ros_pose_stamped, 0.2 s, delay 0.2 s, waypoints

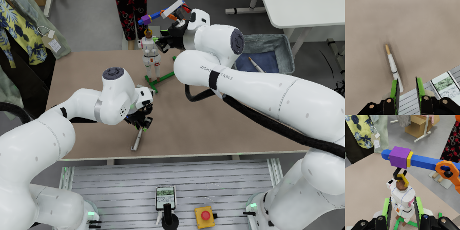R 549 21 368, 58 65 -50, 75 -66 1, 40. L 313 115 93, -9 -14 -99, -38 -91 16, 30. Camera -140 -8 1093, 45 -1 -89, -4 -100 -1
right_pose: {position: {x: 0.5494, y: 0.0209, z: 0.3679}, orientation: {x: -0.789, y: -0.357, z: -0.458, w: 0.203}}
right_gripper: {position: 0.0401}
left_pose: {position: {x: 0.3132, y: 0.1155, z: 0.0926}, orientation: {x: 0.977, y: -0.195, z: -0.030, w: 0.078}}
left_gripper: {position: 0.0295}

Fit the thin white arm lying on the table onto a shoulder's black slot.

right_pose: {position: {x: 0.5495, y: 0.0210, z: 0.3674}, orientation: {x: -0.790, y: -0.352, z: -0.459, w: 0.204}}
left_pose: {position: {x: 0.3085, y: 0.1373, z: 0.0917}, orientation: {x: 0.991, y: -0.136, z: -0.013, w: -0.004}}
left_gripper: {position: 0.0298}
